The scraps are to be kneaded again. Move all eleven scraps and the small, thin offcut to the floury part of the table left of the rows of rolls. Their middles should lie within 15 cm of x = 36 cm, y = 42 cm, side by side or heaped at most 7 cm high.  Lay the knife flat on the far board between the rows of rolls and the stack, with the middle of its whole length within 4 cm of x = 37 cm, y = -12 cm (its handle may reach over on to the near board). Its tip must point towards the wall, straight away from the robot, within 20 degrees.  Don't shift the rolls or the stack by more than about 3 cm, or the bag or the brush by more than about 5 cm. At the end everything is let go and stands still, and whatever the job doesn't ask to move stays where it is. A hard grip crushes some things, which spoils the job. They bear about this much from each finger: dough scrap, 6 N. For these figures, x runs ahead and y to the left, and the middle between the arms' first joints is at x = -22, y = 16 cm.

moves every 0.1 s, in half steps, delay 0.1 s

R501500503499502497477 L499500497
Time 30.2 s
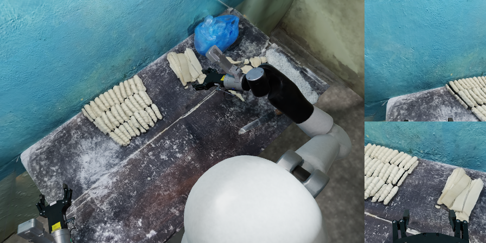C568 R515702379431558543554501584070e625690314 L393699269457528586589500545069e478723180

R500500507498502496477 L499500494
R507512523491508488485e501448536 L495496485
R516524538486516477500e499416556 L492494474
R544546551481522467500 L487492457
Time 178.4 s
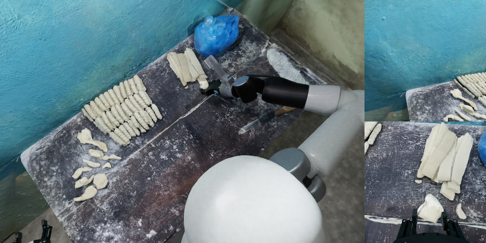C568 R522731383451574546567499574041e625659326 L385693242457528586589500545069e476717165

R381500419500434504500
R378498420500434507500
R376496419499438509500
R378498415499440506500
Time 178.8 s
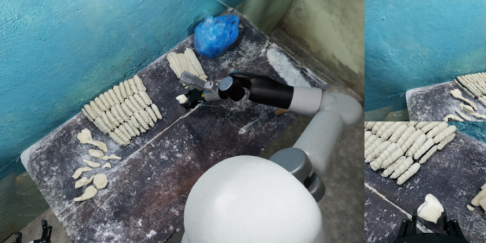C568 R498731366433572517524499597041e616672331 L385693242457528586589500545069e476717165

R376496416498454503500e403574527
R375494418498466503500e396568523
R373492409497480505500
R378496413498492503500
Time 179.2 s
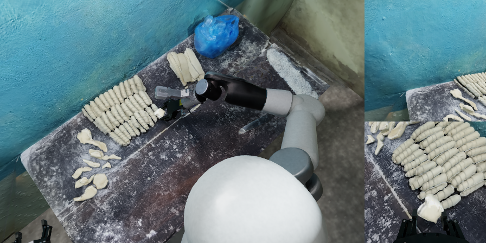C568 R474731351430572496494500600041e597685336 L385693242457528586589500545069e476717165

R375496409498494503500
R377496410
R378496408
R379496406
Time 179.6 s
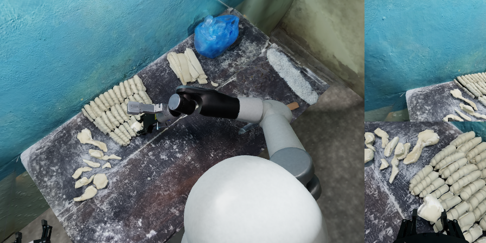C568 R450731335430571495493500600041e574695335 L385693242457528586589500545069e476717165

R379496406
R377496405e377498464
R379496406e380484459
R380494412
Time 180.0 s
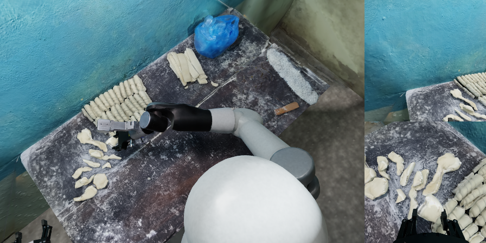C568 R426731318430571494493501600041e550698328 L385693242457528586589500545069e476717165

R390496415
R402500423
R430522445
R456540461e459480472
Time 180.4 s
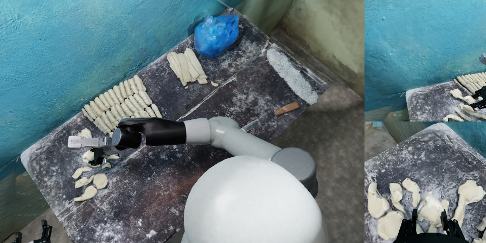C568 R405732304429570494492501600041e531694318 L385693242457528586589500545069e476717165

R482562480e482492487
R493566493
R499550494
R503530492
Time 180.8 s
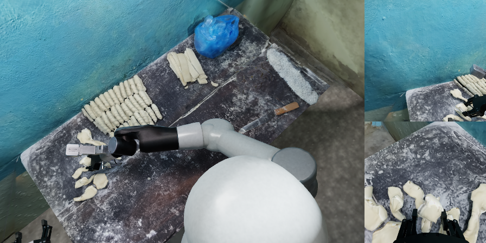C568 R401743301429570494492500600041e526693314 L385693242457528586589500545069e476717165

R501512491500498500508
R501506491500498500508
R500502493500500500506
R500502493
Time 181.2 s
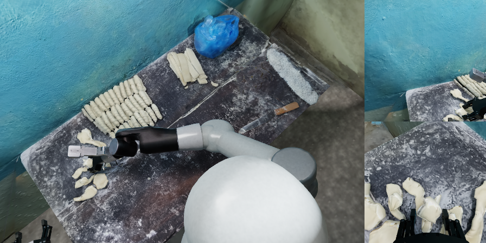C568 R401745301429571494492500600047e526693314 L385693242457528586589500545069e476717165

R498502492e496492502
R498500492e496492502
hold
hold
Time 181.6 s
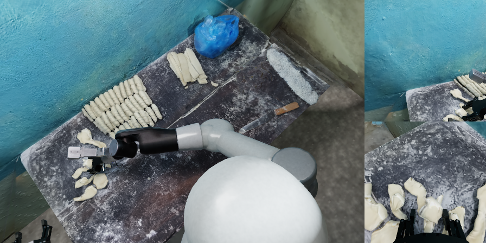C568 R401746300429571494492500600048e526693314 L385693242457528586589500545069e476717165

hold
hold
hold
hold
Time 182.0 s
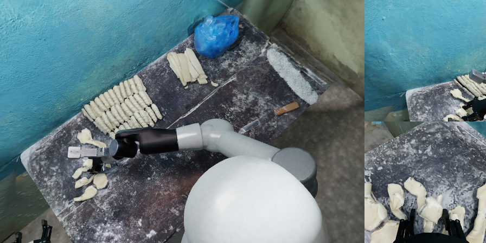C568 R401746300430571494492500600048e526693314 L385693242457528586589500545069e476717165

hold
hold
R500490500
R500480500
R504452505
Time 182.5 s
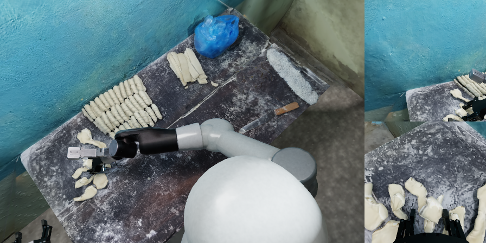C568 R401745299430571494491500600048e526692314 L385693242457528586589500545069e476717165

R509430512
R532442532
R555464548
R587490573500506496484e577502566
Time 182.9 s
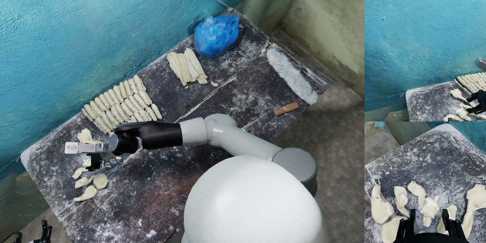C568 R405733302429570493491500600048e531691320 L385693242457528586589500545069e476717165

R604500583501508494484e594500568
R614504594503508492489
R619504593501510491500
R619502593501512491500
